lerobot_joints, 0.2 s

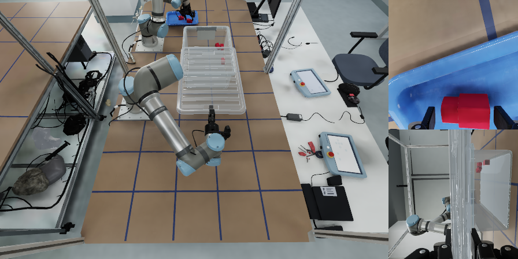R joints 37 -45 66 -21 -52 -90, 511 -561 231, 2 100 0, 0 0 -100, 23. L joints -31 -103 -133 -18 88 166, 368 714 33, 16 21 -97, -94 32 -9, 72. Camera 424 -1124 1007, -1 48 -87, 100 0 -1
{"right_j1.pos": 36.8, "right_j2.pos": -44.8, "right_j3.pos": 65.7, "right_j4.pos": -21.0, "right_j5.pos": -52.1, "right_j6.pos": -90.3, "right_grip.pos": 26, "left_j1.pos": -30.8, "left_j2.pos": -103.4, "left_j3.pos": -133.0, "left_j4.pos": -18.1, "left_j5.pos": 88.0, "left_j6.pos": 166.5, "left_grip.pos": 82}

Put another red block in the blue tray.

{"right_j1.pos": 36.8, "right_j2.pos": -44.8, "right_j3.pos": 65.7, "right_j4.pos": -21.0, "right_j5.pos": -52.1, "right_j6.pos": -90.3, "right_grip.pos": 1, "left_j1.pos": -33.1, "left_j2.pos": -94.9, "left_j3.pos": -130.6, "left_j4.pos": -28.9, "left_j5.pos": 88.4, "left_j6.pos": 162.7, "left_grip.pos": 81}
